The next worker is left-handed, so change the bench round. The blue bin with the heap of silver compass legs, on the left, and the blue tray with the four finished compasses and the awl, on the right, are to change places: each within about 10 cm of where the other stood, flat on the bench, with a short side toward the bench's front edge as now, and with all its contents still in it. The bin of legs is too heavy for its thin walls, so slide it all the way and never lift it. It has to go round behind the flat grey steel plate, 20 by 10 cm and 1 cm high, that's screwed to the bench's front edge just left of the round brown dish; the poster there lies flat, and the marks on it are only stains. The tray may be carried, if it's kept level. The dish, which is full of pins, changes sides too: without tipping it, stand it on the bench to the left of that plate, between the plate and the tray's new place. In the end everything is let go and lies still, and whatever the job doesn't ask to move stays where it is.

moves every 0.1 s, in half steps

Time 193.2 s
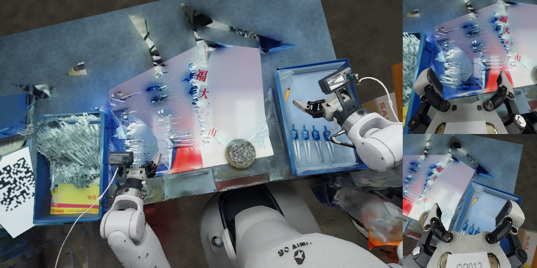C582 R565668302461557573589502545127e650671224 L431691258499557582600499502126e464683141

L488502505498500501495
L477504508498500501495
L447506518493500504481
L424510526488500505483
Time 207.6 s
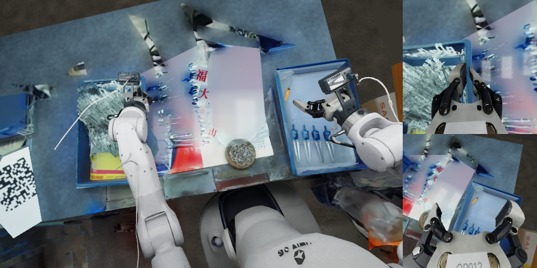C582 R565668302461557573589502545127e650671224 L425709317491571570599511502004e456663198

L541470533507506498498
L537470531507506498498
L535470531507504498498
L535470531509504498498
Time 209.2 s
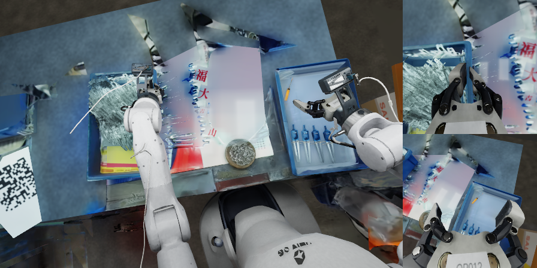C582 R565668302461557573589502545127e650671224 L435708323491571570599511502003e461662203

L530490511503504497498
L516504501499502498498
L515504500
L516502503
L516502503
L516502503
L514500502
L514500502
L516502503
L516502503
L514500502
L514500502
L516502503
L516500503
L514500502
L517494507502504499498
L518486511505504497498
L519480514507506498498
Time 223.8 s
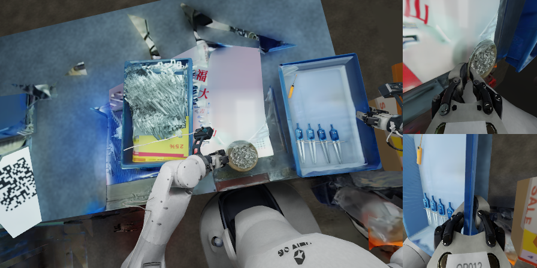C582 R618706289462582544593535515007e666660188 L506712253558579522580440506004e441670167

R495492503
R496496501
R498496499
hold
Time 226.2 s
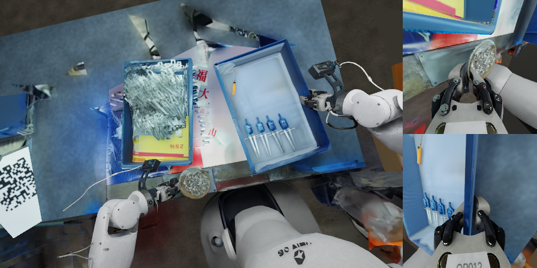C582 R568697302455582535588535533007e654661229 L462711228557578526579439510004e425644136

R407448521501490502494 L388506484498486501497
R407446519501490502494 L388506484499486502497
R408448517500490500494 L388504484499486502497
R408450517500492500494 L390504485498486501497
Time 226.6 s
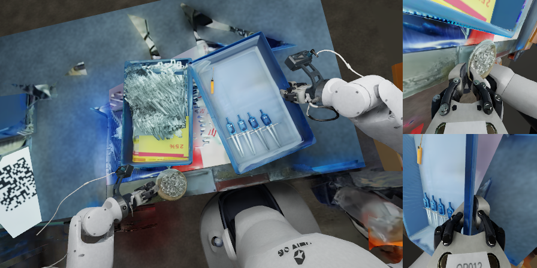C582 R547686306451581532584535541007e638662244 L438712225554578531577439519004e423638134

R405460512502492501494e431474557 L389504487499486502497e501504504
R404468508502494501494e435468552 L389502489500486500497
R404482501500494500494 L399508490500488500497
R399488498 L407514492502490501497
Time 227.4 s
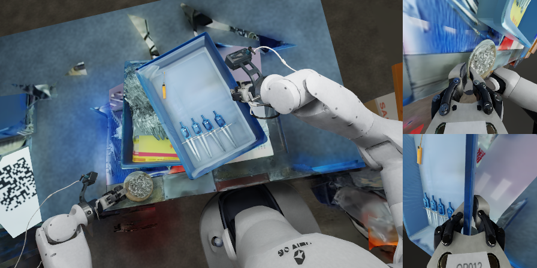C582 R506680305448581528581535547007e606656257 L406720222550578537575440526004e424645142

R396502493500496500494e416474511 L478532496
R400500494 L490524497
R402502493501498498494 L496516499
R404502493501496498494 L501510498
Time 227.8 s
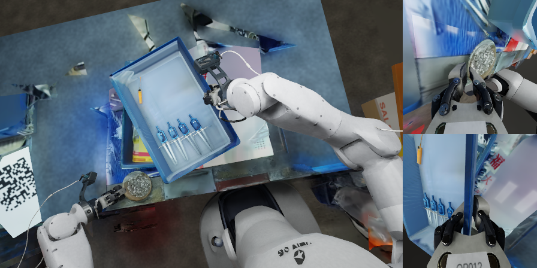C582 R485680302447581526579535550007e588652258 L404724221550579537575440527004e424646146

R420502496 L506500500500500500521e492482498
R436502498 L512494501500500500521e490474493
R458500500 L507498496498502501517
R473500500 L506502495
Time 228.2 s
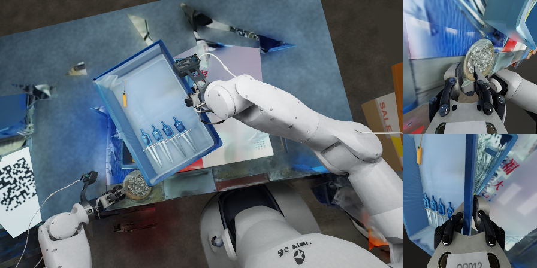C582 R473680301447581525579535550007e577648255 L406723222550578537575440527024e423644145

R489502503 L501504496
R497502503 L501504496
L501504496
L501504496
L501502496
L501502498
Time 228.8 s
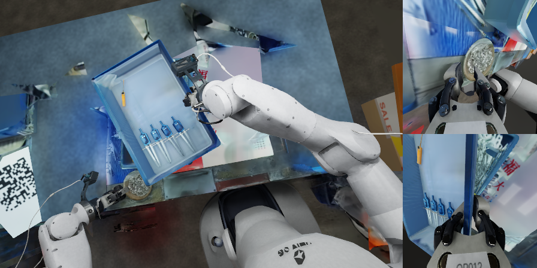C582 R472680302448581526579535550007e575648255 L406723222550578537575440527024e423644145

hold
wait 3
L497494497
L493486494
L488468490499502502500
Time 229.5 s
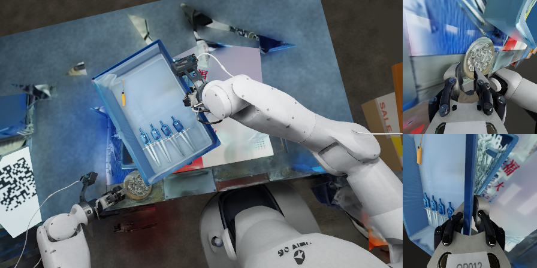C582 R472680302448581526579535550007e575647255 L405721221550579536575440527024e422642144

L485454487
L497434489504510509507
L512422487506520516507
L538410492510530524507e487380459
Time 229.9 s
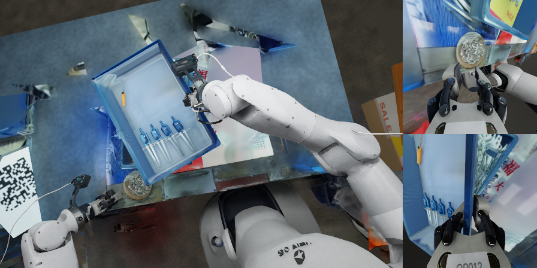C582 R472680302448581526579535550007e575647255 L405707219546582535582446518031e420629138

L554406493512538531500e495350467
L568406486510544532505
L571406485510544532500
L571402493511542532505e539346495
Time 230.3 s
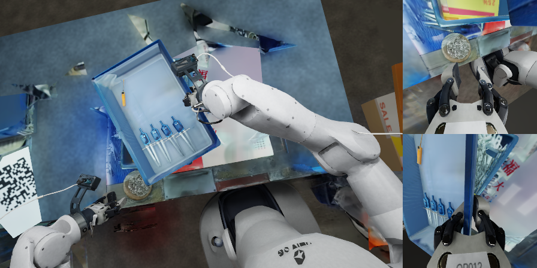C582 R472680302448581526579535550007e575647255 L417688218536588531593466489037e423601132

L571400493511542534500e552358494
L573408494508544536500
L575408501511544532500
L580424519511544532505
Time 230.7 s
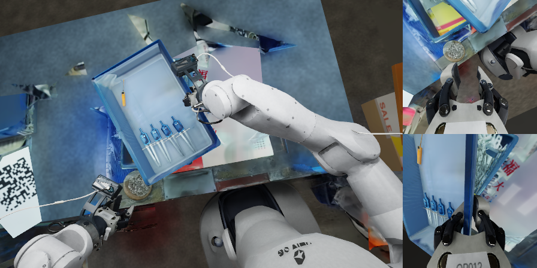C582 R472680302448581526579535550007e575647255 L430670218522593529591491459040e431581130

L586442533513544533505
L598466549513544533505
L601480560513544533500
L610492565514544531500
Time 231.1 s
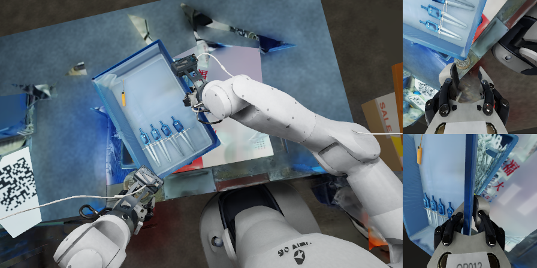C582 R472680302448581526579535550007e575647255 L448663229507594533574517435045e431579134

L610496567514544531500e482490591
L600498558511542528505e507460600
L590500549507536525505
L561500532505526518500
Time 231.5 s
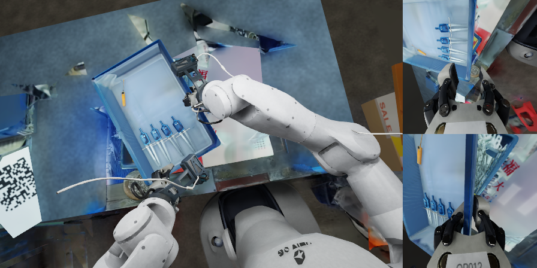C582 R472680302448581526579535550007e575647255 L465662240498592540551535422049e432573151

L542502520502518513500
L520502510500508506500
L510502503
hold
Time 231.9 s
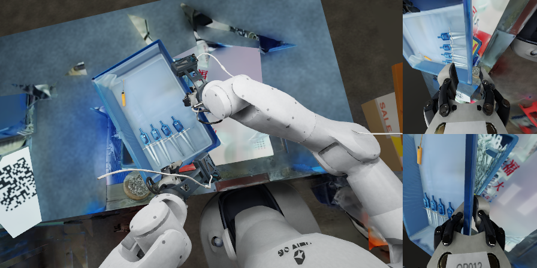C582 R472680302448581526579535550007e575647255 L469662242497591541545538419049e435570157

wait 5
L500514506
L499530512
L498554522
L498570529
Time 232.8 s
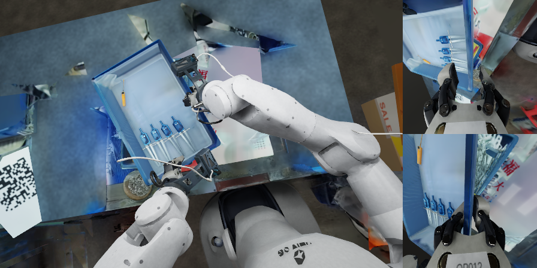C582 R472680302448581526579535550007e575647255 L469670246497591541545538419049e435570163

L497572526498500499489
L497568524498500499489
L497548516498498499482
L498530508498498499488
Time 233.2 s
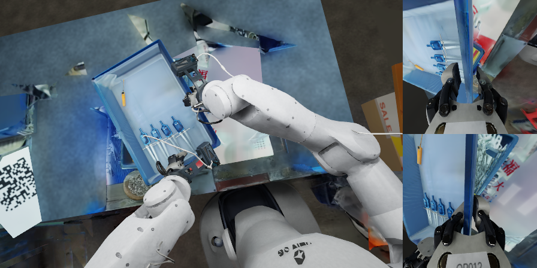C582 R472680302448581526579535550007e575647255 L469681250497591540545537419033e436573174

L498512506500500500465
L499504504500500500471
L499500502502500501483
L501496502502500501492
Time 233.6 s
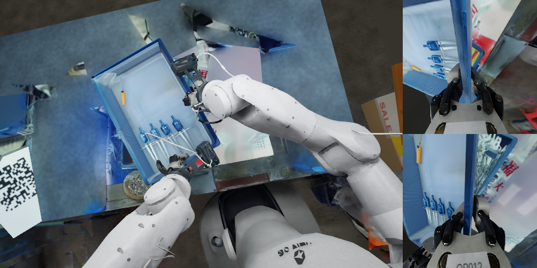C582 R472680302448581527579535550007e575647255 L468682250497592540546537419009e436573176

L501496502502500501492
L501496502502502501492
L501496504
L501496502
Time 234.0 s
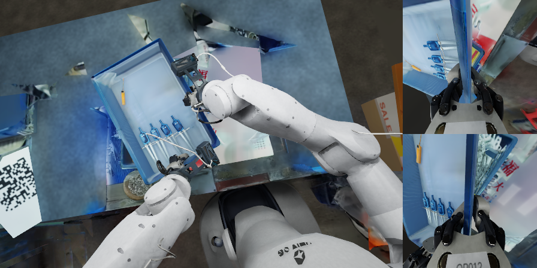C582 R472680302448581526579535550007e575647255 L468682250497592540545537419009e436573176

L501498502
hold
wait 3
R501498498500498500531
R503496497500498500531
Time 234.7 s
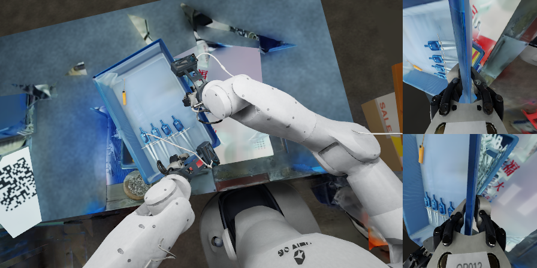C582 R472680302448581526579535550013e575647255 L469682250497591541545537419010e436573176

R509486496500500500523
R516480501502502501505 L496500499
R532460497 L496500501
R543446489
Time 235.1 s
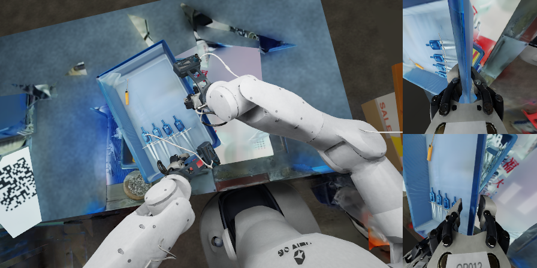C582 R476674299447581525578536551036e579646257 L469682250498591541545537419011e436573175

R545434490
R543434489
R533450495 L491500495
R525466499 L483500493
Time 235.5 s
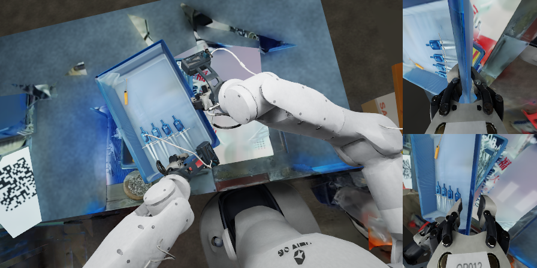C582 R482663295447581525578536551036e585643260 L468682250497591541545538419011e435574174

R516486503 L463502483498502499491
R509496507e512480508 L451502475498504499491
R504502507e510480507 L428502467500504500491
R509502513 L415502461500506500491
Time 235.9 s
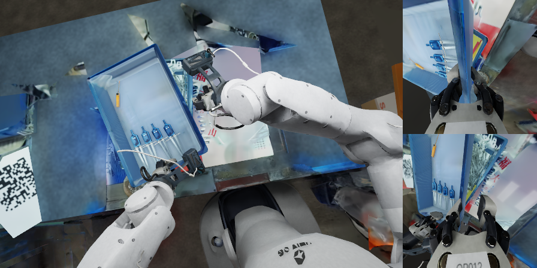C582 R483661295446580525578536551036e588640261 L456682245499591541541538417011e430576163

R507504510 L406504456498506499491
R505504510 L404504458501506498491e469550399
R500508506 L401502459501504498491e475556399
R496514507502506499500 L403502460501504498491
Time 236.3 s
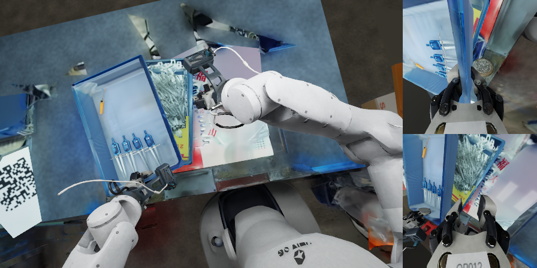C582 R484662296447581526579535551036e588640261 L440683238501592540536537414011e425584146

R487530509505510497500e488502497 L403500460501504498491
R476542510507514498500e479510492 L402500457501504498491
R471556513507518496500 L398502456500504500491
R467564513509520496500 L397502454500504500491
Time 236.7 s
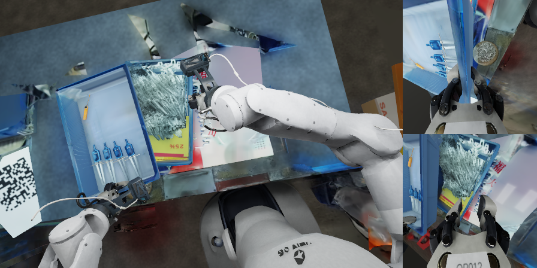C582 R479670300452579538585532543036e582644258 L419683229505591541530538412011e427585137

R465570515509522496505 L397502454498504499491
R465570513507522498505 L399502454498504501491
R464572502502522501500 L399502454499506502491
R470572504504522499500 L400502457500506500490
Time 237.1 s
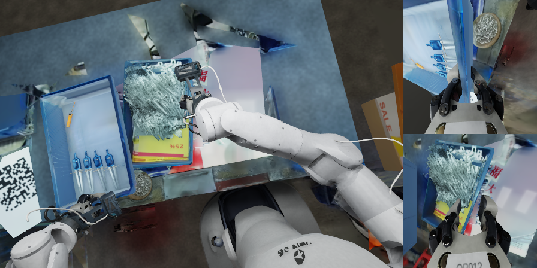C582 R473682304461576552591526531040e569657247 L399683220507591540524538410011e427585136

R475570499504520499500 L398504456500504500491
R484568499506522500500 L401506455500504500490
R492558498506520500500 L406514458500504500490
R495554490502516501500 L409520461500502500490e476554505
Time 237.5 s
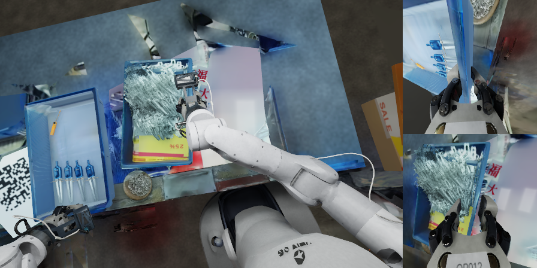C582 R470693305469572562595524519040e560665235 L380685211508592539519537409011e424591137

R498536493502510501500 L423532472501502498490e474570503
R498526493500506500500 L431542480
R501510498 L449556488
R499504498 L466552494
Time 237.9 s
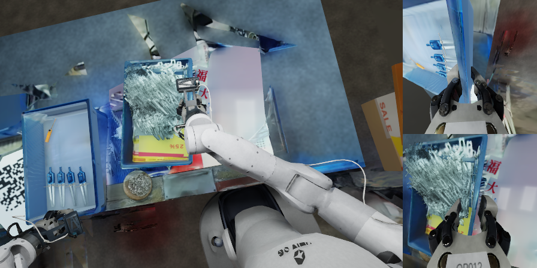C582 R470698304472572564596524515040e557667230 L367696206509592537518536408011e420606138

L485534502505498497490
L490528505e493482546
L490540499
Re491500487 L495542488494500498490
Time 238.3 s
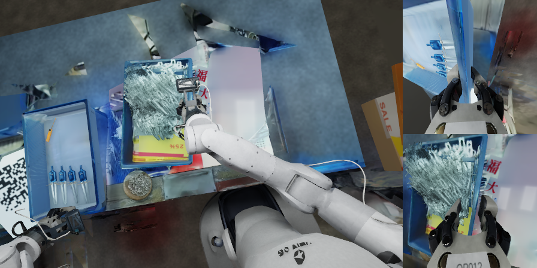C582 R470697304472572564596524515040e557667229 L365702207509591540518538409011e418607144

Re491502487 L499528489
R497504495 L502510501
L503502505
R503498503 L502498507
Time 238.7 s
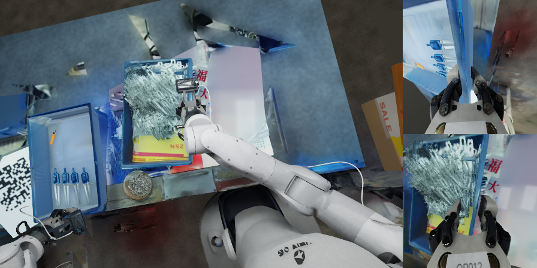C582 R470698304472572563596525515040e556667228 L364705205510592539518537409011e418608146

R503498505 L502496507
L503498505
L503498505
L503500503
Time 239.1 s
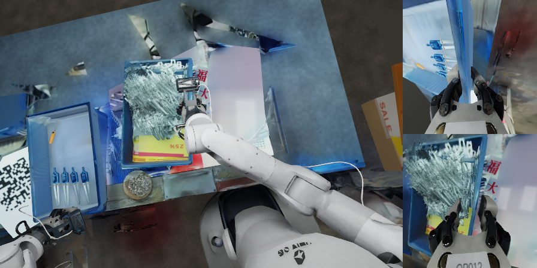C582 R470698304472572564596524515040e556667228 L364705206510591539519537409011e418608146

hold
hold
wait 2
R501512498 L500508500
R500522500 L500516500
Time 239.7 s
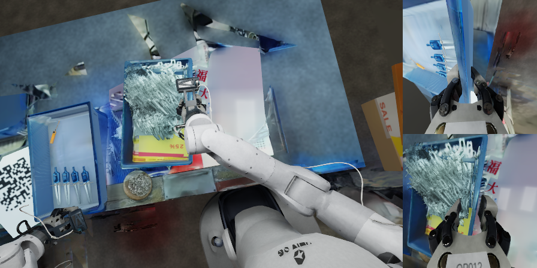C582 R470699304472571564596524515040e556668228 L365705206510591540519538409011e418608147

R501546498 L499534498
R501560498 L499550498
R501566496496500499490 L500554494496500501490
R501558496498500499490 L498550491494500500490
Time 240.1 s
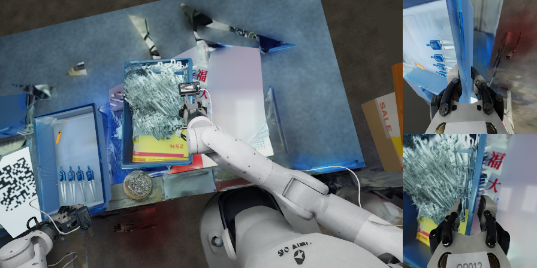C582 R470709305472571564596524515035e556669225 L365714207510591540519537409011e417610153

R501538498498502499486 L498538493
R501524496498502499491 L499528496
R500508500500500500494 L500520492e500504527
L502514494e502500528
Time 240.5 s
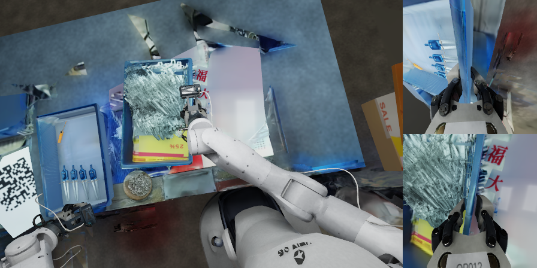C582 R470713304472572564596524515023e555670224 L365718208510591540520538410010e417613158

R500502500500500500477 L499508489496502501527
R500500500500500500478 L499504489496502501528
R502500501500500500489 L499504489496500501522
R502500501498500499492 L500506485496500501505
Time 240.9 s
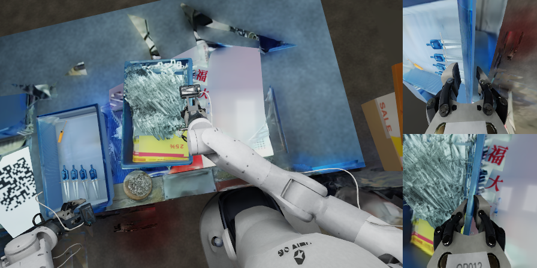C582 R470713304472572564596524515009e555670224 L365718208509591540519537409036e417612160

R502500501498500499492 L500508485
R500500500500500500492 L501506490
L500504492
L501502496
